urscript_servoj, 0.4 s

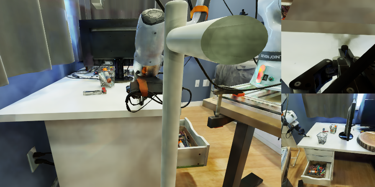R joints 66 40 7 -116 -60 139 144, 229 509 27, 48 -15 -86, 32 95 1, 10. Camera -286 789 250, 84 -45 -31, -48 -88 0
servoj([1.1599, 0.6991, 0.1301, -2.0202, -1.0450, 2.4180, 2.5213])
rq_move(227)

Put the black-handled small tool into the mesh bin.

servoj([0.8797, 0.4102, 0.3267, -2.1468, -0.6222, 2.3947, 1.9351])
rq_move(254)
